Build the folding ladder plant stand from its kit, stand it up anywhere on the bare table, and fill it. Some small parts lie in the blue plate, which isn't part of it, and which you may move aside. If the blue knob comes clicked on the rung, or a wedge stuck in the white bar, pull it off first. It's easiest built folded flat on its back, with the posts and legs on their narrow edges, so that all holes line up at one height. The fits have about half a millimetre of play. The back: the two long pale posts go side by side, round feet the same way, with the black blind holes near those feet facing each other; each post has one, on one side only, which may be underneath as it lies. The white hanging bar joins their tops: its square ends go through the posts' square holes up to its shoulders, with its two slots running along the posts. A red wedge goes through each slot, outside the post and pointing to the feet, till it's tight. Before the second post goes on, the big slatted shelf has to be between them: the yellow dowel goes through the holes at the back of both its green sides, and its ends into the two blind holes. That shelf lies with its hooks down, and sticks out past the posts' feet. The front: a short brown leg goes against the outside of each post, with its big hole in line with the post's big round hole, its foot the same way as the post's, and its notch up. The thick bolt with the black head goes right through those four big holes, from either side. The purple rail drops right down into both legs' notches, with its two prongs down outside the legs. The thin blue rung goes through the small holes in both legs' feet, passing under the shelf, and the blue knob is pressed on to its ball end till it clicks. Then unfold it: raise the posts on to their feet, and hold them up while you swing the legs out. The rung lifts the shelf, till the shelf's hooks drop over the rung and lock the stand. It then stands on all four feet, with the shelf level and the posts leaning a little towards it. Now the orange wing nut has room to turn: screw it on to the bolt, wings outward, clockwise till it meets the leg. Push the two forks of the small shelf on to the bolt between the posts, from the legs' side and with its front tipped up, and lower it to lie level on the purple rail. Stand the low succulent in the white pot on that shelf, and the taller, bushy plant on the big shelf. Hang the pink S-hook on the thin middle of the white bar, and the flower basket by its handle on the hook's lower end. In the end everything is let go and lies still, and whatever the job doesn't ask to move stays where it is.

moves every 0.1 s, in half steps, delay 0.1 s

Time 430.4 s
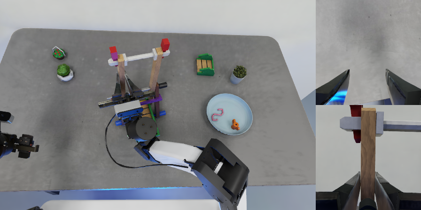C561 R485634354474463589596498528016 L418662306508591540599499485047

R488524490507492498490
R488526490507494498490
R488530493507494498490
R488532493507494498490
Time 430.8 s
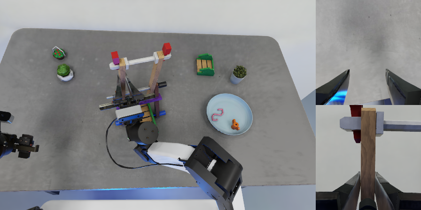C561 R485635352475456586596499527016 L418662306508591540599499485047

R487532494507492498490
R484532500498492496490
R482532506492494494490
R481530510486494491490
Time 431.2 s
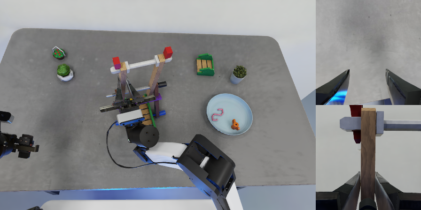C561 R485635351475451583596499528016 L418662306508591540599499485047

R481530513483494489490
R480530515481494489490
R480532515481494489490
R481532513481494489490
